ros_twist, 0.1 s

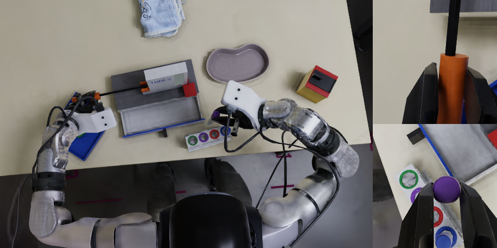R 242 -52 163, 17 73 -66, 91 -37 -17, 16. L 331 260 74, 69 -29 -66, -71 -10 -70, 18. Camera 114 31 921, 15 -1 -99, -7 -100 0

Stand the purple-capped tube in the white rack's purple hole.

right_twist: {linear: {x: -0.064, y: 0.043, z: 0.000}, angular: {x: -0.30, y: -0.27, z: 0.36}}
right_gripper: {position: 0.000}
left_twist: {linear: {x: 0.000, y: 0.000, z: 0.000}, angular: {x: 0.00, y: 0.00, z: 0.00}}
left_gripper: {position: 0.000}
